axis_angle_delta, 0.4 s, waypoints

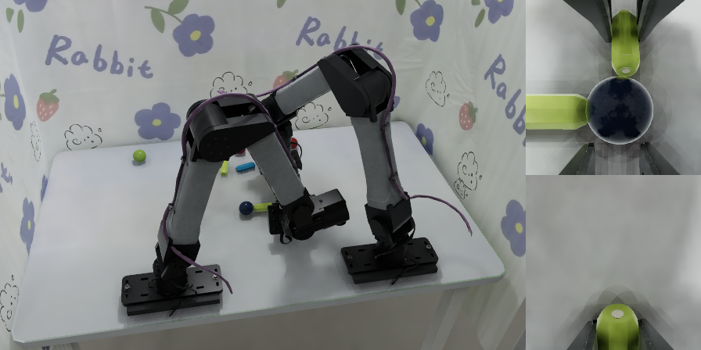R 275 -44 15, 0 -2 -100, -1 -100 2, 18. L 178 -38 21, 81 1 -58, 0 -100 -2, 22. Camera -660 162 864, 75 -13 -65, -17 -99 0

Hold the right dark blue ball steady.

right position: -0.4 0.3 0.4; rotation: 1.00 -0.03 -0.05 0.8; gripper: 0.4
left position: 0.0 0.0 0.0; rotation: -0.50 -0.50 -0.71 0.1; gripper: 2.2
